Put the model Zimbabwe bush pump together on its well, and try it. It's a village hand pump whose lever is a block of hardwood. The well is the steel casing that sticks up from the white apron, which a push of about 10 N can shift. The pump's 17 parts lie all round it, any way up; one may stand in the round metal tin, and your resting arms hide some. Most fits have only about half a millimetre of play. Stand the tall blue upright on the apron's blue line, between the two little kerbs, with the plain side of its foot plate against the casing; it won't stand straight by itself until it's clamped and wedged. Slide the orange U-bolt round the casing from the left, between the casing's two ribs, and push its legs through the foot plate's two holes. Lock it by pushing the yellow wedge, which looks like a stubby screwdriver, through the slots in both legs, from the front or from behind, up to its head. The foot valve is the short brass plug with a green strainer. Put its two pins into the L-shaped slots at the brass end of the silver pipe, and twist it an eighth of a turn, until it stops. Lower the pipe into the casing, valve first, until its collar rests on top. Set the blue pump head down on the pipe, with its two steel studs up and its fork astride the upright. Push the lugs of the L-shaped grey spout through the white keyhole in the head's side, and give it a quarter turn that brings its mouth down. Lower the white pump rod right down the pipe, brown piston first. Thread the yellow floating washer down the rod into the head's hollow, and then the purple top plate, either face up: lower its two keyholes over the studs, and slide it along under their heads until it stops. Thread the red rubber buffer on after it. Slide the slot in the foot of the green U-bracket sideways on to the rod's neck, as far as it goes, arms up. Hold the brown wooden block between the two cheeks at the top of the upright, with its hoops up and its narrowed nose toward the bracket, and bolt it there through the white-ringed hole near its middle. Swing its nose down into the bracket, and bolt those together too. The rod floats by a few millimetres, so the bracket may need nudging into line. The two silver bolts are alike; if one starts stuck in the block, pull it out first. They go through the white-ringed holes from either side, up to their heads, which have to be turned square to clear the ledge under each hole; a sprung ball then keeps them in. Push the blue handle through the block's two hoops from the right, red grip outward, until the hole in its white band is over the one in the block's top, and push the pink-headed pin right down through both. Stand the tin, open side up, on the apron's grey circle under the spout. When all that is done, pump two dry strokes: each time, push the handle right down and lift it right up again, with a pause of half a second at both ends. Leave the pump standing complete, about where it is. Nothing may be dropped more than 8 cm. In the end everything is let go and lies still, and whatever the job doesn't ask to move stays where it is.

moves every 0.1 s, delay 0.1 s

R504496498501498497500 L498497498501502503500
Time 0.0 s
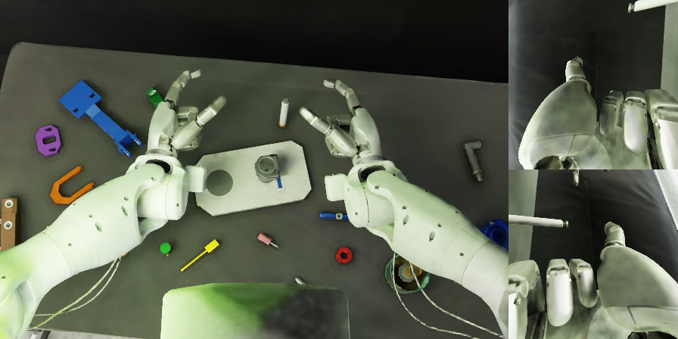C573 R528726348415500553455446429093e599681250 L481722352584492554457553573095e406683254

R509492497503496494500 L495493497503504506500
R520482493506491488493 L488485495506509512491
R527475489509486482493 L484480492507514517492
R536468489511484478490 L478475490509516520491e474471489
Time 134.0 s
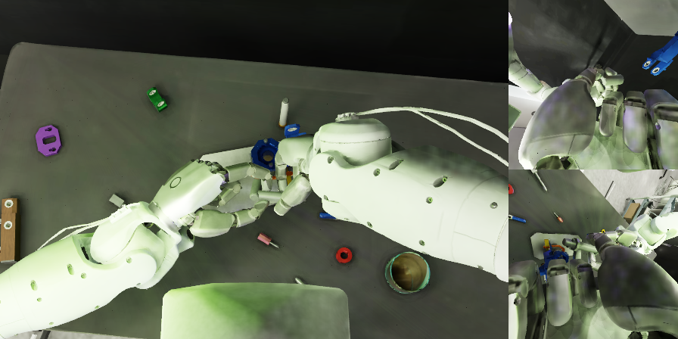C573 R511694296479589459482455413025e575596248 L504694297593538501509474596012e387674238

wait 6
R502494503 L496503496503498501490
R503489505 L492507492505497501490
R504482508 L484516492508494502490
R505477511 L477523491512492504490
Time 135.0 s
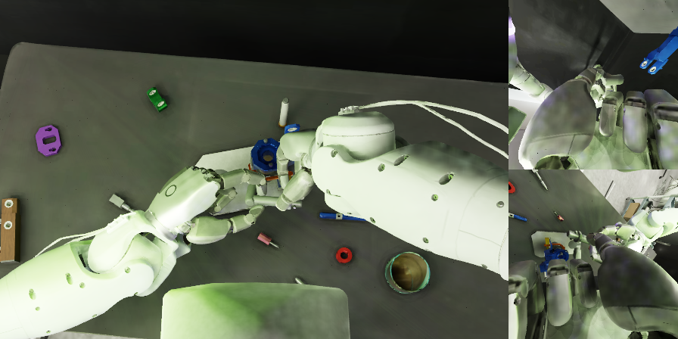C573 R511691298479589459481455413025e576596247 L501697295592539507506468594012e386674235

R503482508 L474532500514490504490
R502489505e508503499 L474538510515489504490
R501495502e508504501 L476542520514490504490
L478544529514491504490
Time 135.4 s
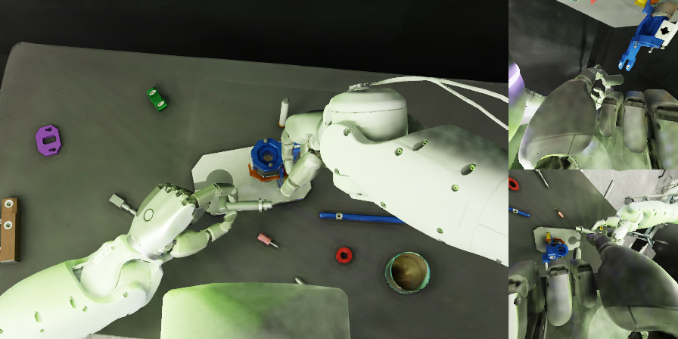C573 R513684301479589459481455413025e577595246 L490712298587539530494447585012e385677232

L482541533512493503490
L485538535510493503490e524533505
L490529530508494502490e524533499
L493525524506496501490
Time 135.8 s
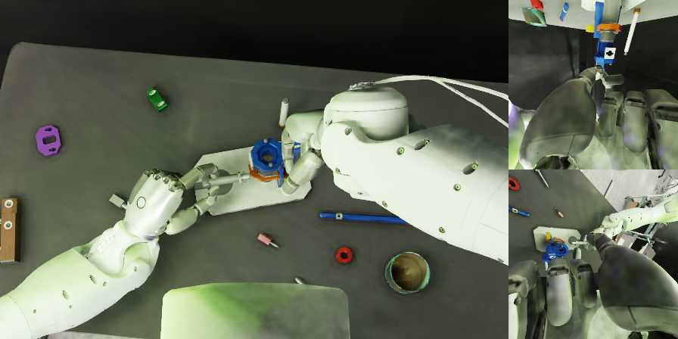C573 R513684301479589459481455413025e578595246 L482729313580536547488433573012e394688234

L496516517504498501490
L499509511502499500490
L499503505e507509496
Le502505495
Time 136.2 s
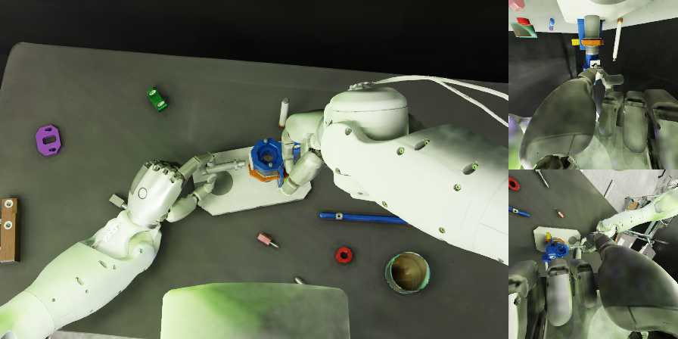C573 R513684301479589459481455413025e578595246 L480735320579534551486429569012e400695235

hold
hold
hold
hold
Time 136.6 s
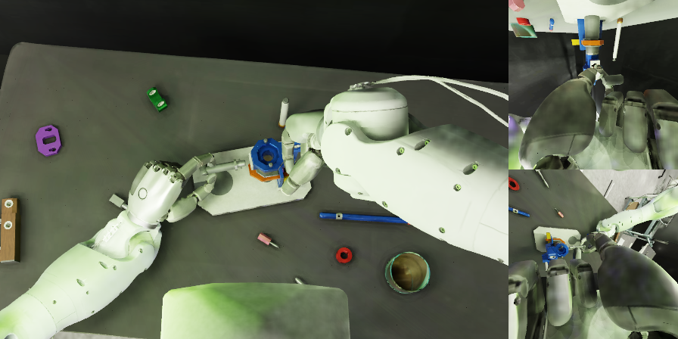C573 R513684301479589459481455413025e578595246 L480735320579534551486429569012e401696234

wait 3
L501500501
L503500501
L503500501
L503500502500501500490e506510491
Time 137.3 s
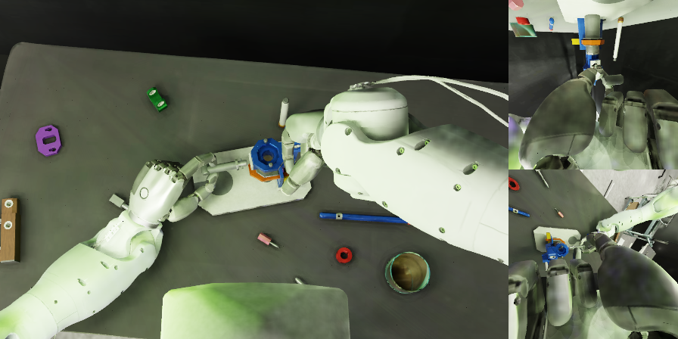C573 R513684301479589459481455413025e578595246 L481735320579534551486429569012e401697233

L503500502e507512488
L502502499
L502500500
L502500501
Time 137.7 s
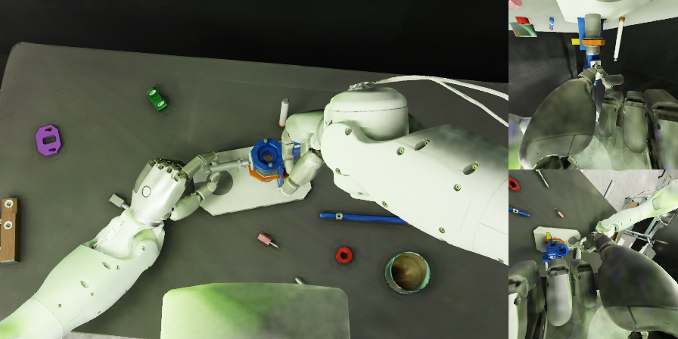C573 R513684301479589459481455413025e578595246 L482735320579534551487429569012e403700231

L502500501e506508492
L503500501e507510490
L504501500
L503500501
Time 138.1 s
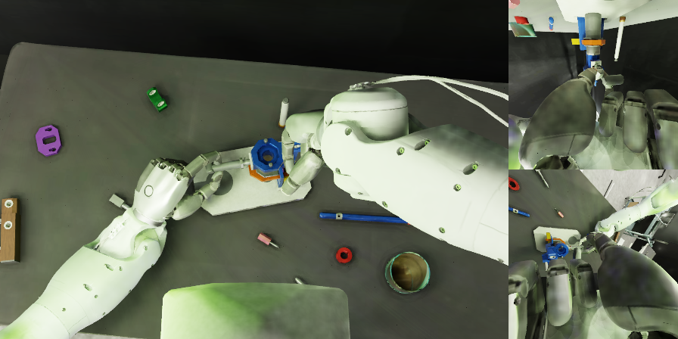C573 R513684301479589459481455413025e578595246 L483735320579534551487429569012e405702229

hold
L502500501
L502500501e506507493
L502500501e507508491
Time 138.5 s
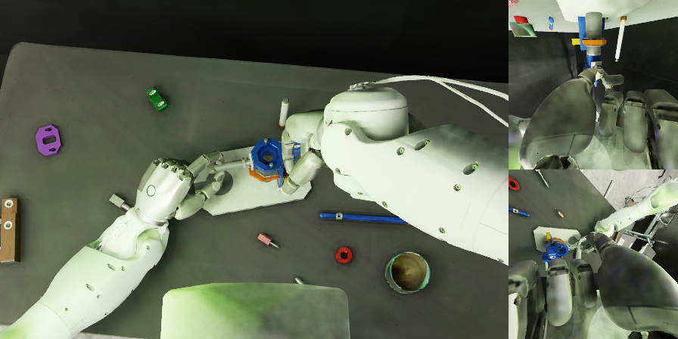C573 R513684301479589459481455413025e578595246 L484735321579534551487428569012e406703229

L502501500
L503501501
L504500501
L503500501
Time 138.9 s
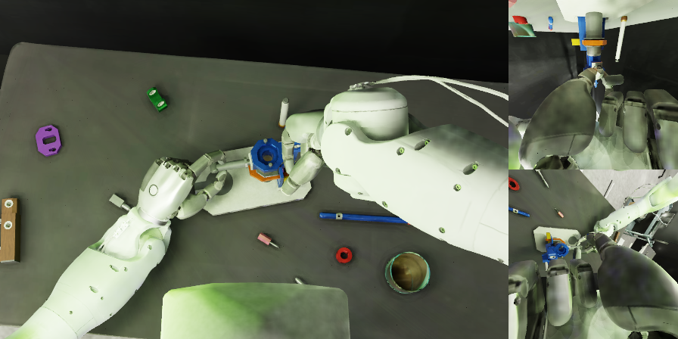C573 R513684301479589459481455413025e578595246 L485735321579534551487429569012e408705227

L502500501e505505495
Le506506494
L502500500
L503500500
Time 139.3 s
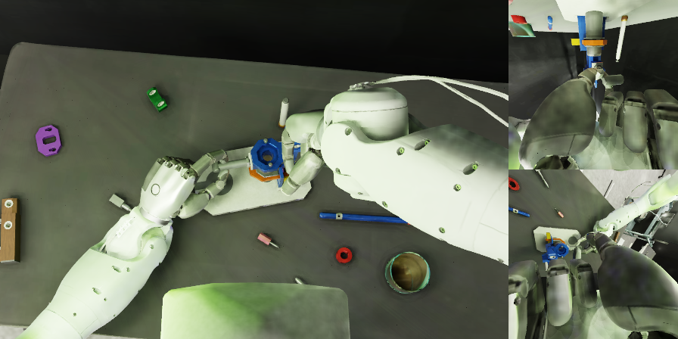C573 R513684301479589459481455413025e578595246 L486735321579534551487429569012e409707226

L503500501
hold
L500500500
hold
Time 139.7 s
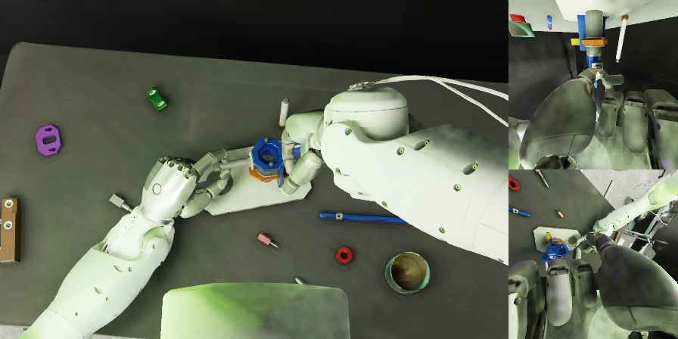C573 R513684301479589459481455413025e578595246 L487735321579534551487429569012e409707226

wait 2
L500500500495500499490
L500500500491500498490
L500500500487500497490
L500500500484500496491
L500500500484500496491
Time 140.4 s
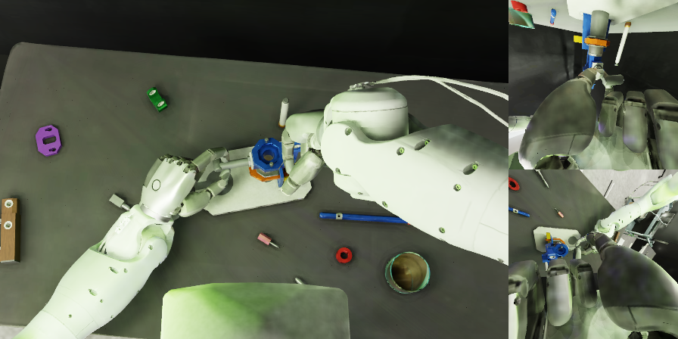C573 R513684301479589459481455413025e578595246 L487735321580539545485441579012e407705225

L500500500483500496491
L500500500483500496491
L500500500484500497491
L500500500483501497491
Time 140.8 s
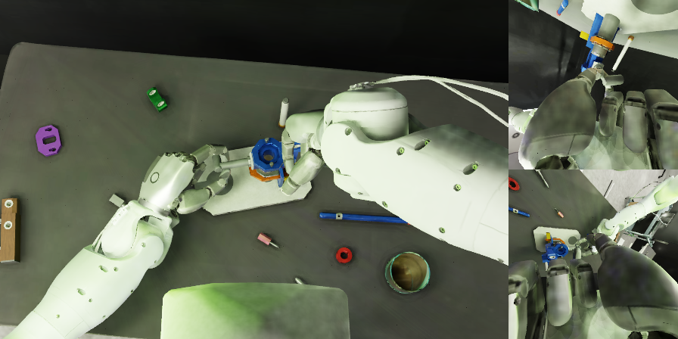C573 R513684301479589459481455413025e578595246 L487735321582546534482465592012e404703224

L500500500483501496491
L500500500484500496491
L500500500483500496491
L500500500483500496491
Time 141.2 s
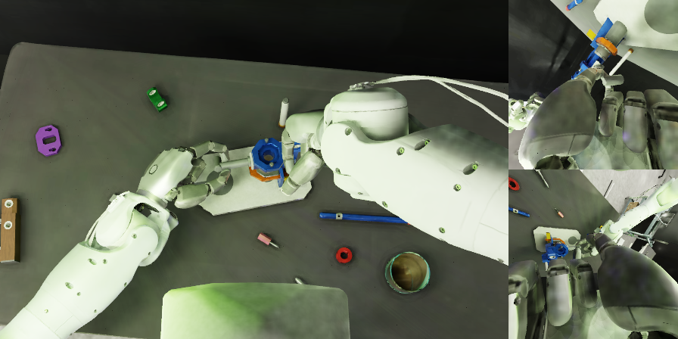C573 R513684301479589459481455413025e578595246 L487735321585549521481491598012e402702225

L500500500484500497491
L500500500483500497491
L500500500483500496491
L500500500484500496491
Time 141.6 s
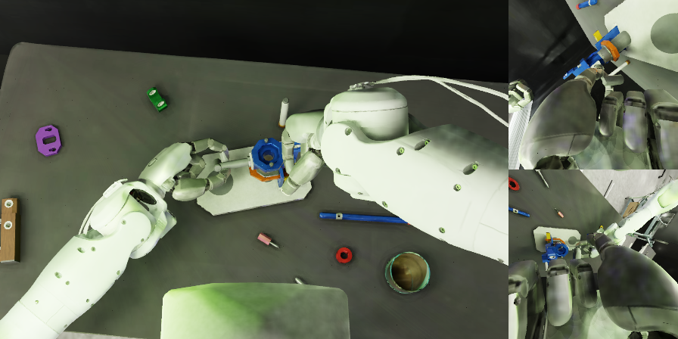C573 R513684301479589459481455413025e578595246 L487735321587548508481517597012e401700227

L500500501483500496491e498494510
L500499501483500496491e499494511
L500499500484501496491
L500500500484500496491
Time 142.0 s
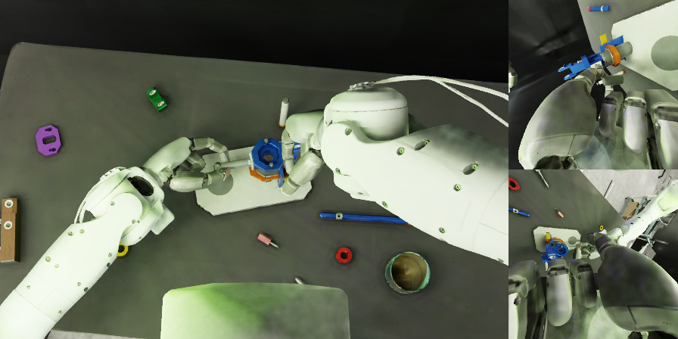C573 R513684301479589459481455413025e578595246 L487735321590544496483543589012e401699231

L500500501483500496491
L500500501483500496491
L500499501484500497491
L500499500488500497491e498491512
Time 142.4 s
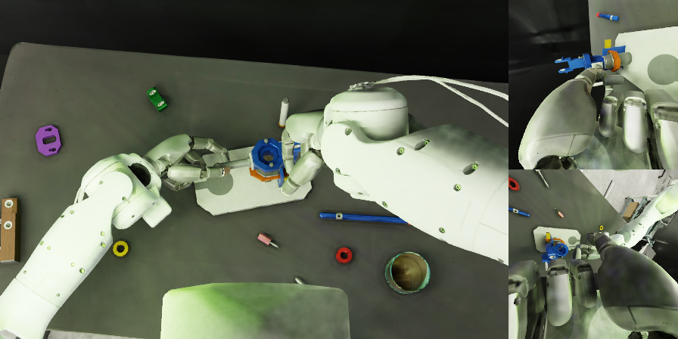C573 R513684301479589459481455413025e578595246 L487735321591537485486565575012e403698235

L500499500492500498491e495489511
L500500501496500499491
hold
hold
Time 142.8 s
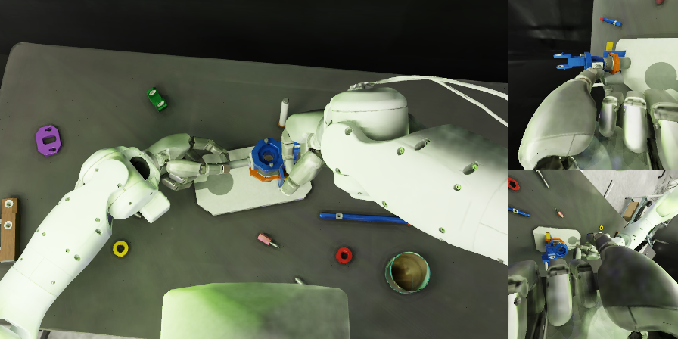C573 R513684301479589459481455413025e578595246 L487735322592534481487573568012e403696238

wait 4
L500499500502500501491
L500499500505500501491
L500500500505500501491
L500500500504500501491e493493501
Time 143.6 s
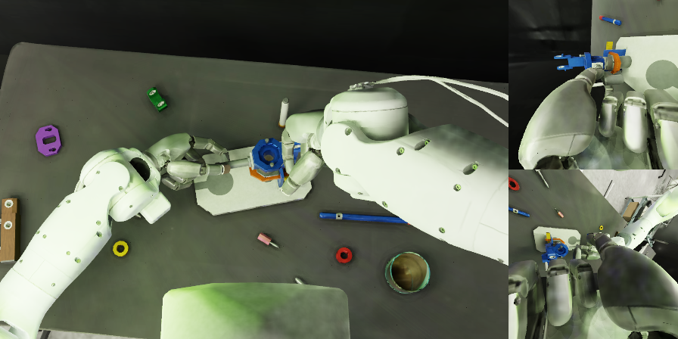C573 R513684301479589459481455413025e578595246 L487735322592535482487569571012e402695238

Le494493502
hold
hold
hold
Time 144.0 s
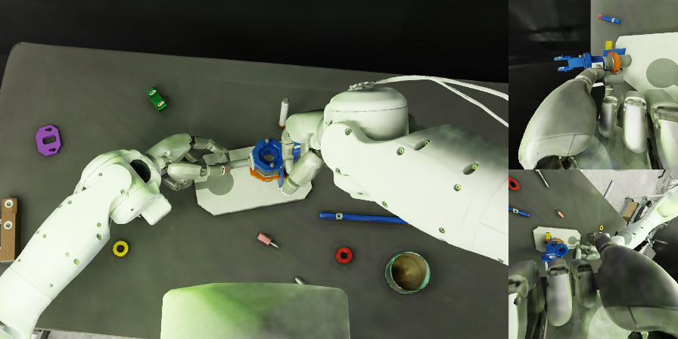C573 R513684301479589459481455413025e578595246 L487735322592536483487568573012e401694238

hold
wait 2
L499500500501500500516
L499500500501500500516
L500500500500500500511
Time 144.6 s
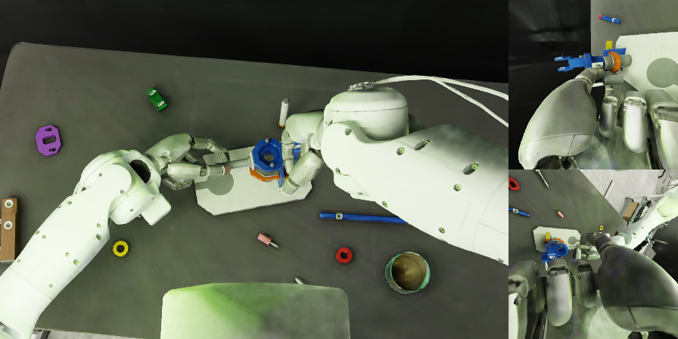C573 R513684301479589459481455413025e578595246 L487735322592536483487567573017e401694238

hold
hold
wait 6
R501501508502499500500 L496497500
R501502515503497499500 L492493501
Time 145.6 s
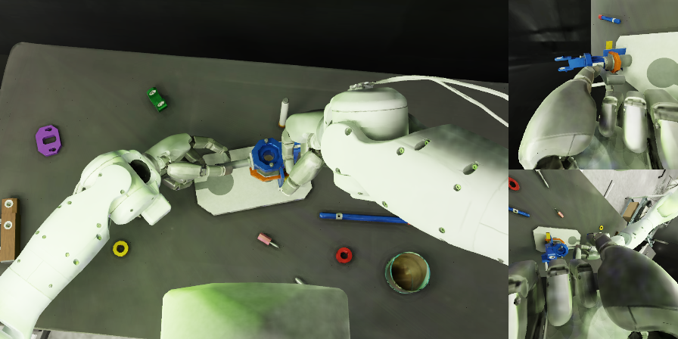C573 R513684302479589459482456412025e578596246 L486734322592536483487567573023e401694238

R500504530505494497500 L488488502
R500507543507491496500 L484485502
R500512550509488496500 L487489502e488485502
R500517554511486495500 L492493501e491486503
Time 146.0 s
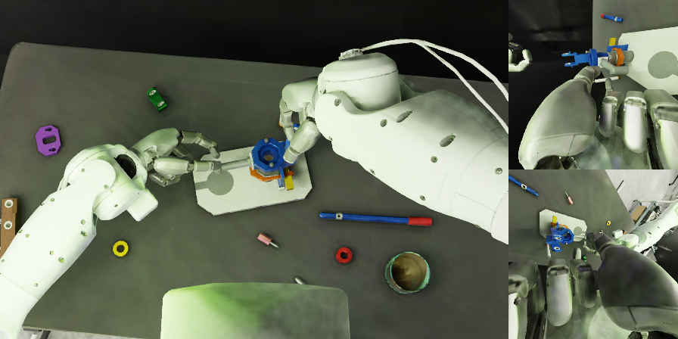C573 R514686317488593466490465407025e573600253 L481730322592536483487567573023e398691237

R499523553511486494500 L496496501
R498527551512486493500e480531527
R498535545513487493500e481533525
R497541539512487493500
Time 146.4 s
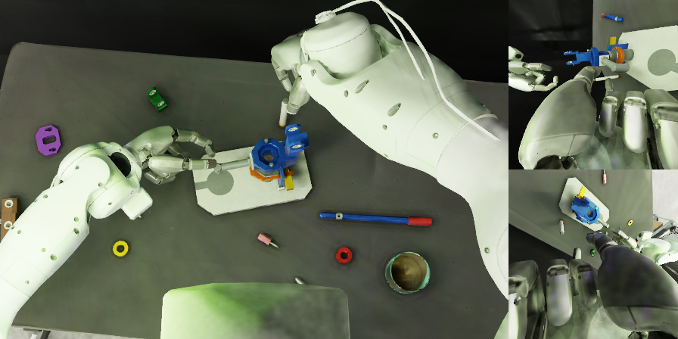C573 R515696341504599483508483402025e564612265 L480729323592536483487567573023e396688238

R496545529511489491500 Le497493503
R496548520511491491500 Le496492504
R496542510508493492500e491528511
R497536501505495494500e496524508
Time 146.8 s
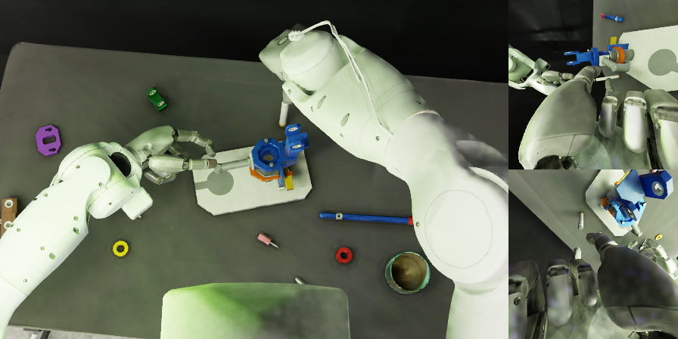C573 R514718353520598503523498403025e556625273 L480728323592536484487567573023e395686239

R499524499503497496500
R498514498502498497500
R499506500
Re505504501 Le498494503
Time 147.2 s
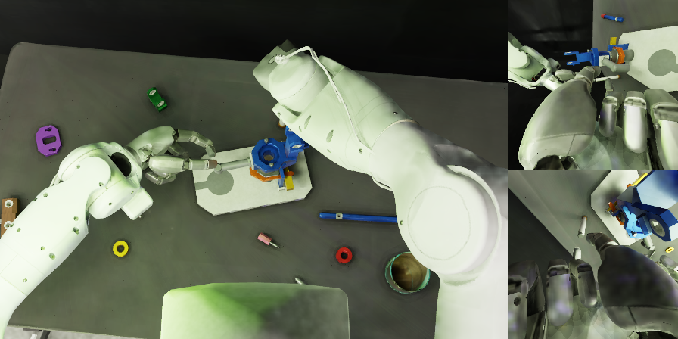C573 R513725352524597506526500403025e554631275 L480728323592536483487567573023e395686239

Re505503501 Le498495503
hold
hold
hold
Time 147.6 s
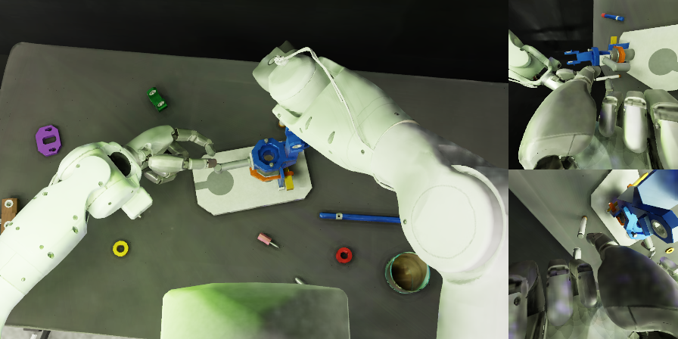C573 R513725352524597507526500404025e555632275 L480728323592536484487567573023e394685240

hold
hold
hold
hold
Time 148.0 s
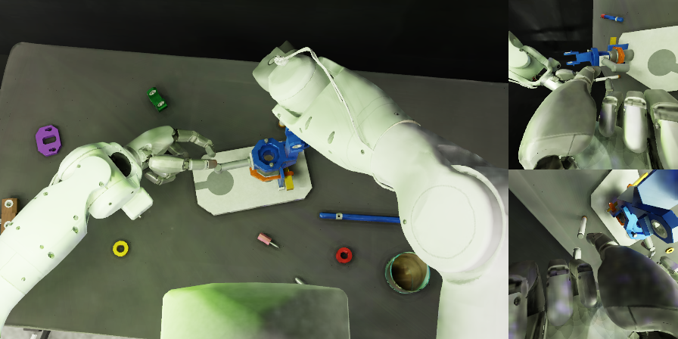C573 R513725352524597507526500403025e555632275 L480729323592536483487567573023e394685240

R501507500500501500500
R501513501500503500500
R502519501499503500500
R503522501499503500500e503521504
R502517500e506518503
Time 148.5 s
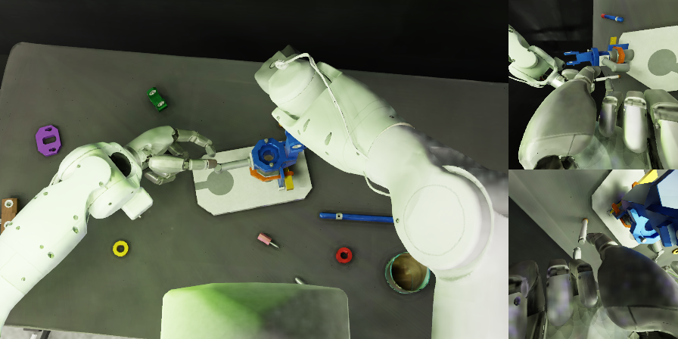C573 R514731353524597505523500403026e555636276 L480728323592536483487567573023e394685240

R502512500
R501506500500500500474
R500502499500500500474
R500500500500500500493
